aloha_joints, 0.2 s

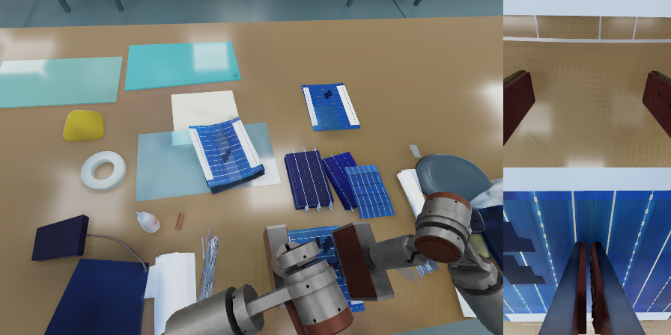R joints 130 -80 -129 -91 46 106 132, 348 -115 16, -3 25 -97, -100 -10 1, 2. L joints -106 -107 156 -92 -8 113 14, 347 32 19, 0 -1 -100, -99 -10 0, 71. Camera 311 125 676, 44 -6 -89, -4 -100 5
[-1.846, -1.872, 2.718, -1.601, -0.145, 1.968, 0.245, 0.85, 2.264, -1.399, -2.247, -1.585, 0.806, 1.847, 2.306, 0.02]

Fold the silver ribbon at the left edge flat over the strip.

[-1.847, -1.872, 2.716, -1.591, -0.149, 1.962, 0.251, 0.83, 2.264, -1.399, -2.247, -1.585, 0.806, 1.847, 2.306, 0.02]
